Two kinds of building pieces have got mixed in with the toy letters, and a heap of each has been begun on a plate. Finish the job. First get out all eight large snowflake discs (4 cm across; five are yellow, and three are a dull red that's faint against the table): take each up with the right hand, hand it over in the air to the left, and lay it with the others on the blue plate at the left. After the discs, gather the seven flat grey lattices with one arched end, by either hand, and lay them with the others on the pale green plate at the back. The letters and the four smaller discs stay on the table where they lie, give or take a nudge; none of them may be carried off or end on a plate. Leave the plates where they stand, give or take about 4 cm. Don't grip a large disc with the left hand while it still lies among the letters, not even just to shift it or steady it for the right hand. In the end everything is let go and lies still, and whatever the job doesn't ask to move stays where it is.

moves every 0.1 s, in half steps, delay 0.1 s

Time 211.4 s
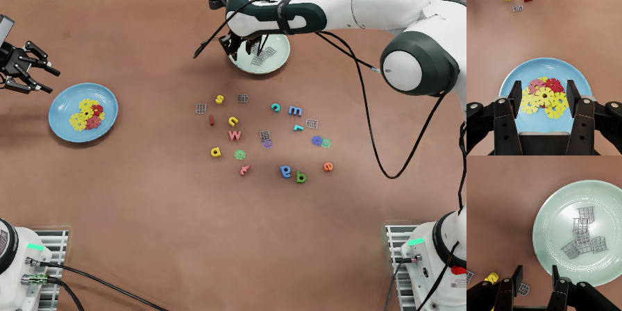C566 R513754447499600498589502546044e593646367 L392735412577562483478500402053e344611336

R448494428503536498500
R447498429505536497500
R445502430505534497500
R443504431506534499500
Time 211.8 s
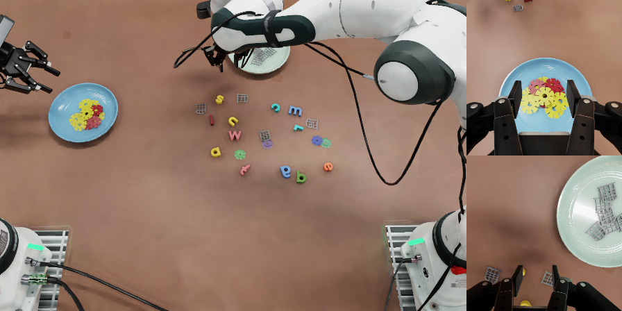C566 R504754436500600498595501532044e589645363 L392735412577562483478500402053e344611336

R441508432504534500500
R442512434504536500500
R446516441504534500500
R451520452505530501500
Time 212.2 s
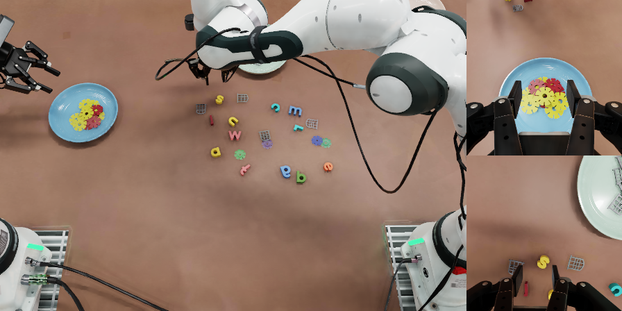C566 R495755426500600498598500519044e584645359 L392735412577562483478500402053e344611336

R457522463505526501500
R471522478505520501500
R476522484505516501500
R478522490505516501500
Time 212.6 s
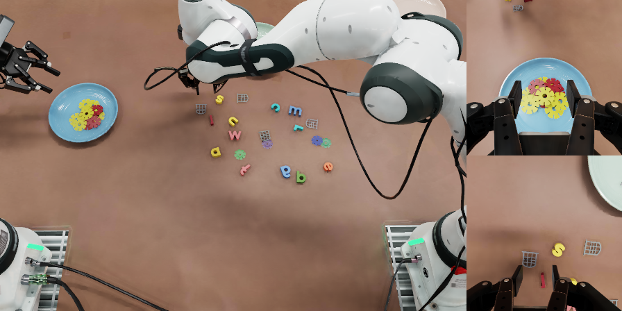C566 R489757418501600498600499508044e581646356 L392735412577562483478500402053e344611336

R478522490505514501500
R478520490505514501500
R476520491504512502500
R476518491504512502500
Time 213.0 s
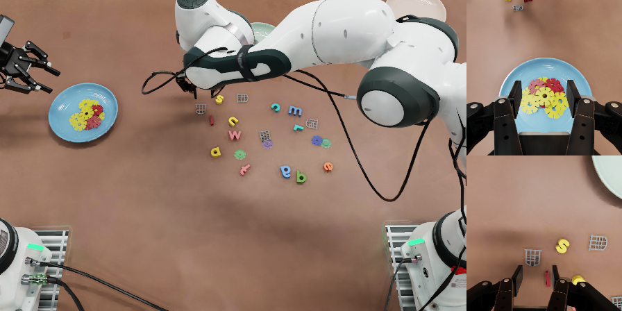C566 R487759416501600498600499504044e579647355 L392735412577562483478500402053e344611336

R475516494504512502500
R476516495505512501500
R478514499505510501500
R480512502505508501500
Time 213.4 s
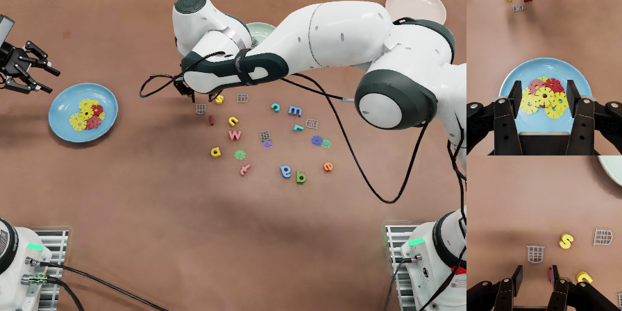C566 R486761414501600498600499502044e579647355 L392735412577562483478500402053e344611336

R482510506505508501500
R485508509505508501500
R486506508505506501500
R486506508505506501500
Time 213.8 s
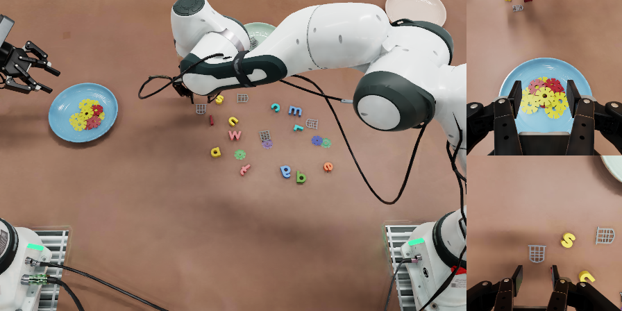C566 R485761413501600498600499501044e578648354 L392735412577562483478500402053e344611336

R487506505504504502500
R490506503
R495504503
hold
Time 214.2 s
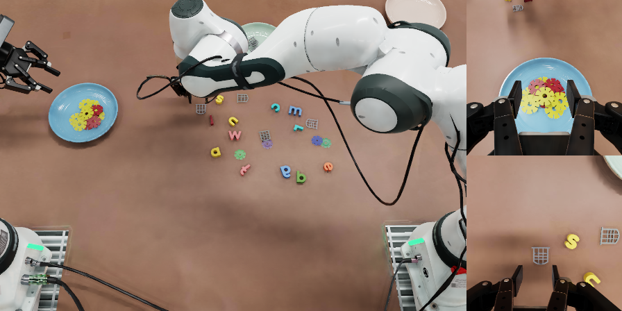C566 R483762414500600499600500499044e577649354 L392735412577562483478500402053e344611336

hold
R503498501
hold
hold
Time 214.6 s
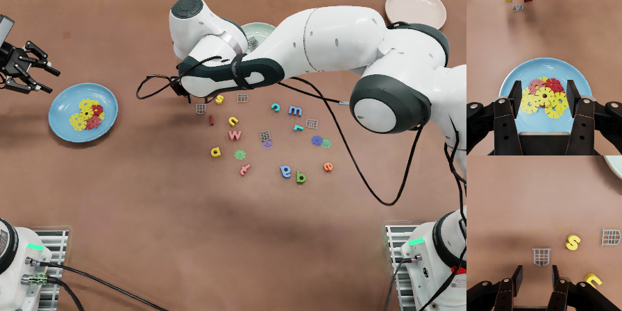C566 R483762414500600500600500498044e577649354 L392735412577562483478500402053e344611336

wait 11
R504518500
R506534499
R505546501
R504542502
R502540508
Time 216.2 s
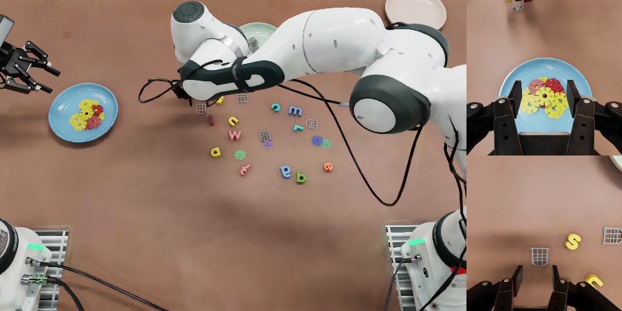C566 R484765413500600499600500499044e577650354 L392735412577562483478500402053e344611336

R501536509
R500532512
R500530512
R498528513
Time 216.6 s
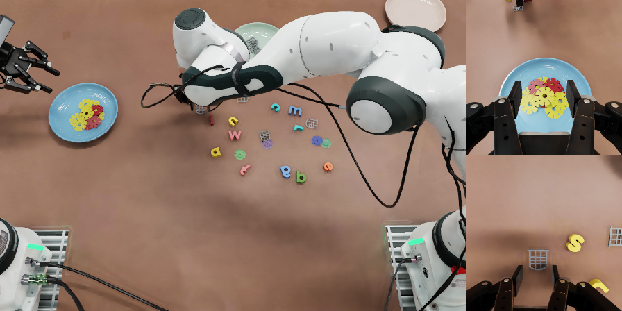C566 R484769413500600499600500499044e576652355 L392735412577562483478500402053e344611336

R498526513
R498522513
R496516514
R496512514
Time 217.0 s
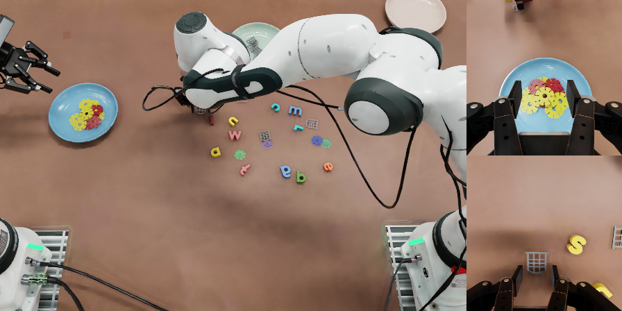C566 R484772413500600499600500499044e576653355 L392735412577562483478500402053e344611336

R496508514
R496508514
R496510514
R495514512
R494512510
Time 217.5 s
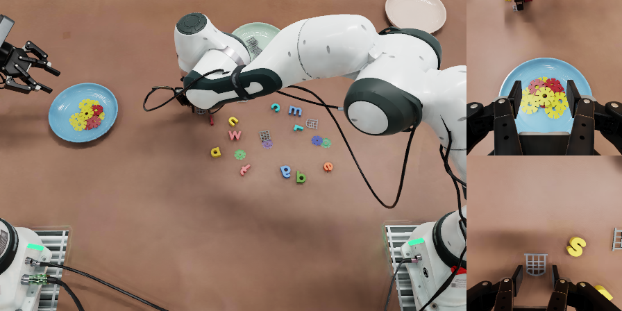C566 R485773413500600499600500499044e576654355 L392735412577562483478500402053e344611336

R493508509
R492506507
R494502506
R494502506
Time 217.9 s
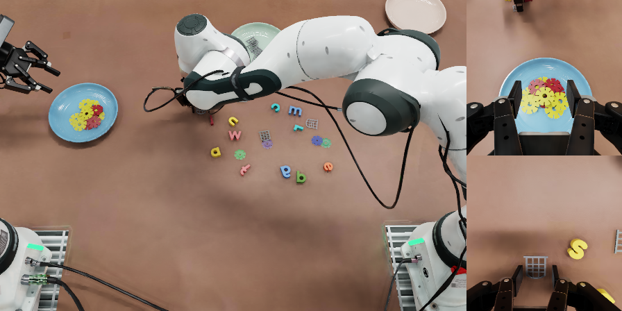C566 R485774414500600499600500499044e576655356 L392735412577562483478500402053e344611336

R496502505
R497502502
hold
hold
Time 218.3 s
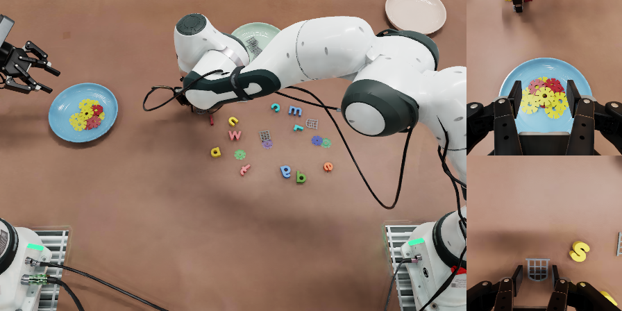C566 R484774414500600500600500499044e575655356 L392735412577562483478500402053e344611336

hold
hold
hold
hold
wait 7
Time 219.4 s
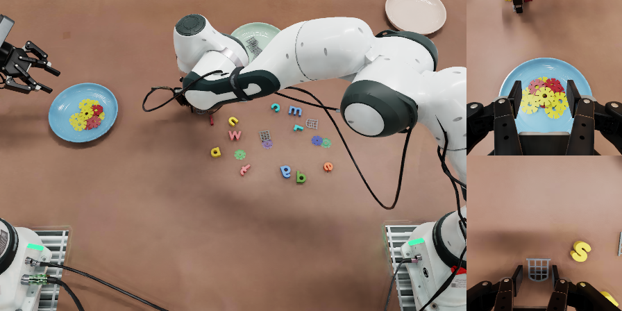C566 R484775414500600500600500499044e575656356 L392735412577562483478500402053e344611336

R503498501502500499460
R501498502502500499460
R502498499500500500460
R502502499500502500470
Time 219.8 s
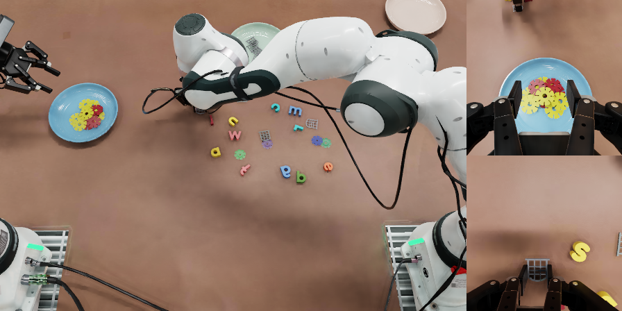C566 R484774414500600500600500499030e575656356 L392735412577562483478500402053e344611336

R502502499500502500470
R502502499500502500470
hold
hold
hold
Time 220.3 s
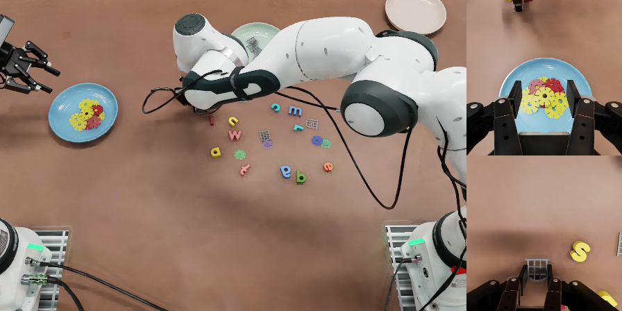C566 R484774414500600500600500499030e575656356 L392735412577562483478500402053e344611336

hold
R502484499
R500466500
R507440508500496500490
R515416517500492500490
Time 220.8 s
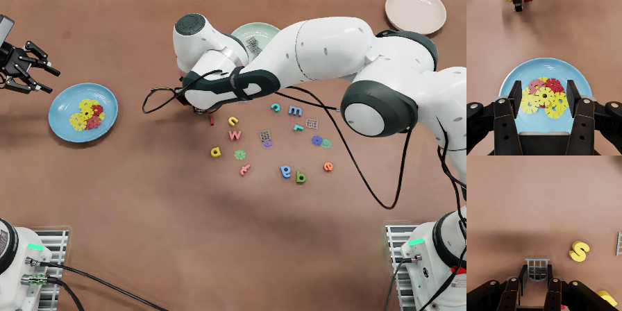C566 R484774415500600500600500498030e575655356 L392735412577562483478500402053e344611336

R530408531500484500490
R544410543498476501490
R559428556497470499490
R569446561497466499490
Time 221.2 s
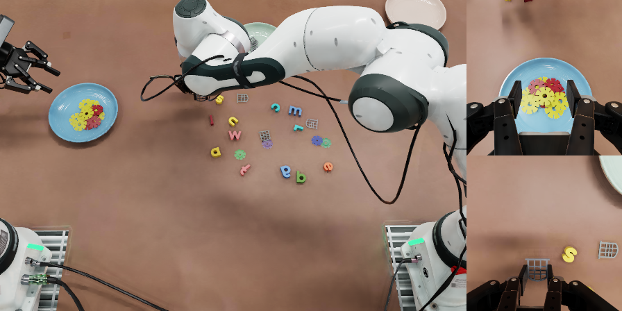C566 R486763420500600502600500503030e578650356 L392735412577562483478500402053e344611336

R570464563496464500490
R567474562496464500490
R564482562496464500490
R562486561497462502490
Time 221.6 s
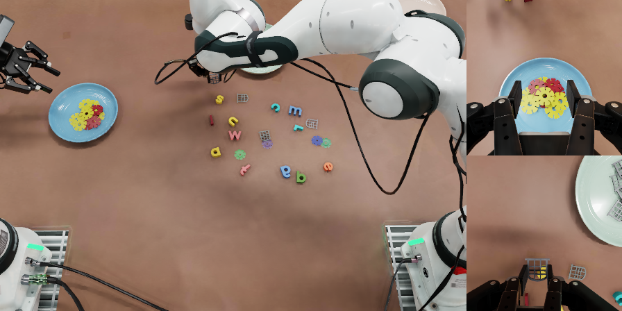C566 R496758431501600502598499518030e583648359 L392735412577562483478500402053e344611336

R558490563498462501490
R556494567498462501490
R554502568498462501490
R551510570497462502490
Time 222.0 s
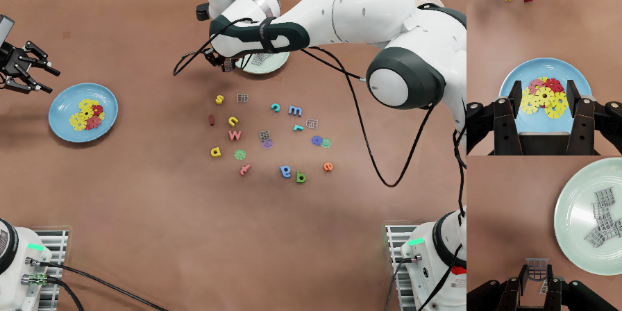C566 R505758440501600502595498532030e587648363 L392735412577562483478500402053e344611336

R546522570498464504490
R544532574498464504490
R539544574498466504490
R535550575498466504490
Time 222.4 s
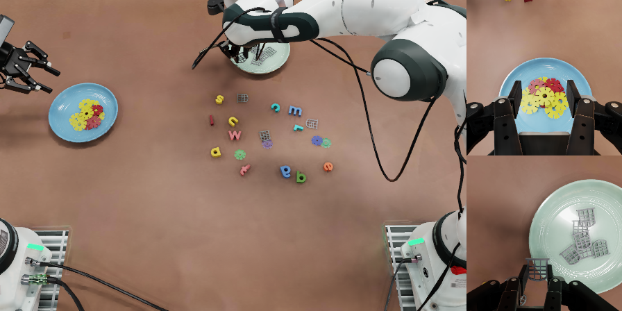C566 R514760449502600502589498546030e591649367 L392735412577562483478500402053e344611336

R526550564498472504490
R518548554499474505490
R508538542499480505490
R501526532499484505490
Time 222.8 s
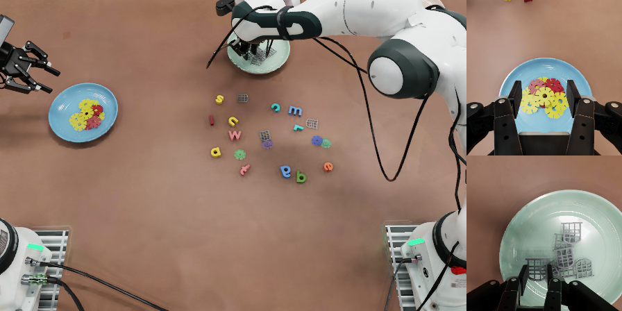C566 R522768458502600501581498558030e593657372 L392735412577562483478500402053e344611336

R494512525499488505490
R490504518499490505490
R489498513499492505490
R493498511498492504490
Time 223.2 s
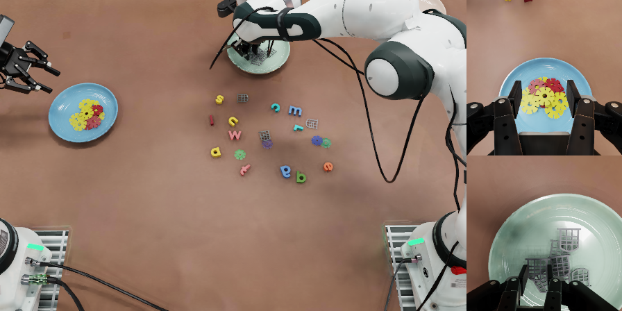C566 R523770461501600501580498560030e593660373 L392735412577562483478500402053e344611336

R494498510498492504514
R496500509498492504514
R496502509499496503514
R498502508499498503508
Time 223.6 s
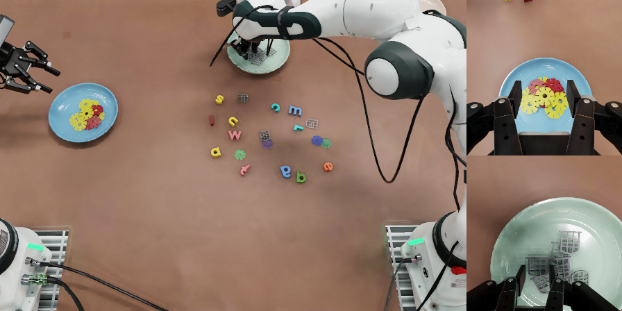C566 R522770461501600501578499562036e593661373 L392735412577562483478500402053e344611336

R498502504
hold
hold
R500498496
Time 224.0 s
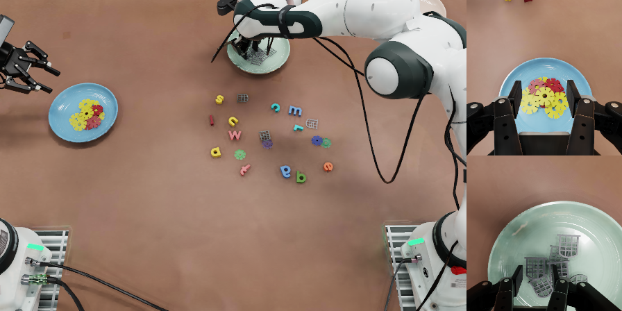C566 R522770462499600501578500563044e594663374 L392735412577562483478500402053e344611336

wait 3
R504482495
R505464492
R517442478500494500500
R529424462499490498500
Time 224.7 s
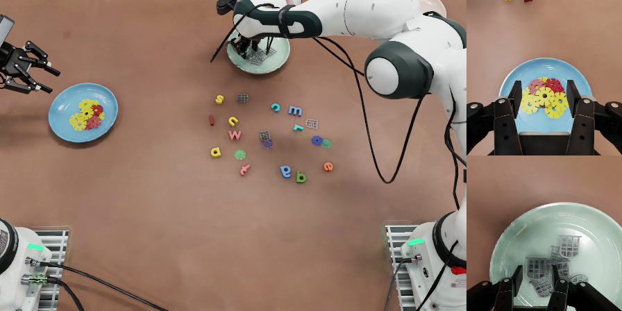C566 R521769463499600501578500563044e594661374 L392735412577562483478500402053e344611336

R546422440499482498500
R561426422498478497500
R573440411499476498500
R577452403499474498500
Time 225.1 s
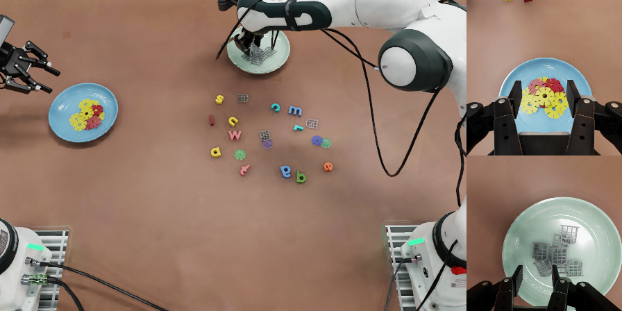C566 R524760458499600500572500569044e597651372 L392735412577562483478500402053e344611336

R581466401502474499500
R583474400502474499500
R583480400503474501500
R583482400503476501500
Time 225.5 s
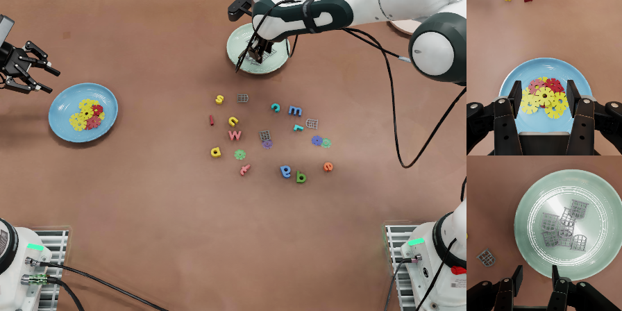C566 R532756446500600500562500579044e604636366 L392735412577562483478500402053e344611336

R584486402503476501500
R585486403503476501500
R584490406503476501500
R583492409503476501500
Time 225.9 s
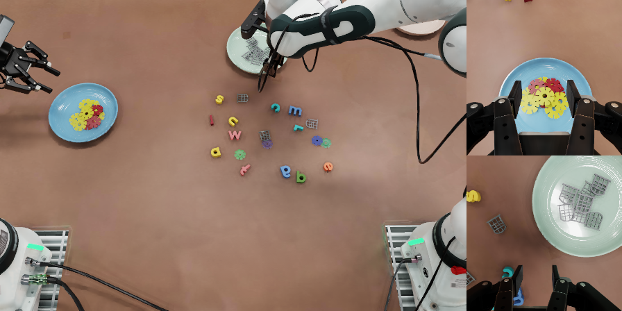C566 R540755434500600499551501586044e610626360 L392735412577562483478500402053e344611336

R583496409503476501500
R582498412503476501500
R582502412504478502500
R581504413504478502500
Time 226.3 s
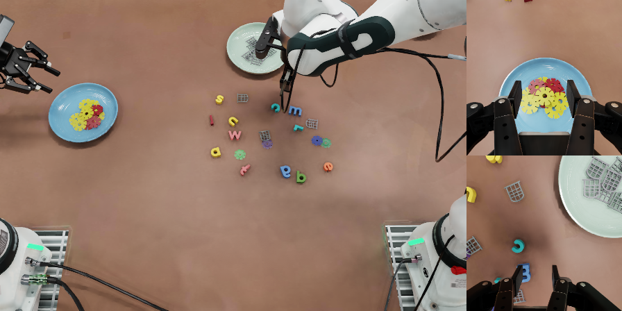C566 R549756422501600498538501593044e614619354 L392735412577562483478500402053e344611336

R565498436504486502500
R560500441504488502500
R554500450505488501500
R550502452504488502500
